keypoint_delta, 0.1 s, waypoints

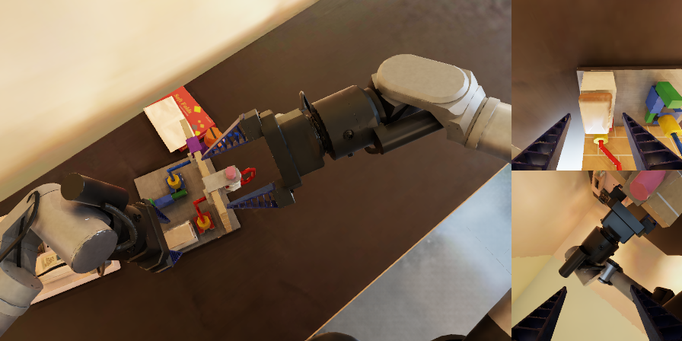R -51 515 178, -92 24 -31, 39 67 -64, 84. L -168 748 136, 24 97 10, -41 1 91, 70. Camera 810, 0 94 35, 100 0 0

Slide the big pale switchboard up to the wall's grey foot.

R500500500498497503502503497 L488465493498497509502500501
